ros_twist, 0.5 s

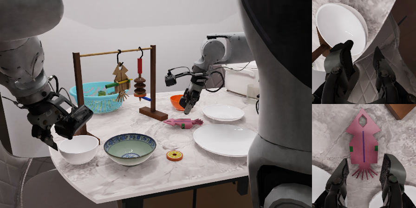R 430 -141 69, 25 24 -94, 74 -67 3, 54. L 439 348 92, 11 -33 -94, -32 88 -35, 29. Camera -193 560 407, 71 -63 -32, -66 -75 0

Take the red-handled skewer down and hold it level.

right_twist: {linear: {x: 0.048, y: 0.045, z: 0.079}, angular: {x: 0.27, y: -0.55, z: -0.33}}
right_gripper: {position: 0.051}
left_twist: {linear: {x: 0.000, y: 0.000, z: 0.000}, angular: {x: 0.00, y: 0.00, z: 0.00}}
left_gripper: {position: 0.030}
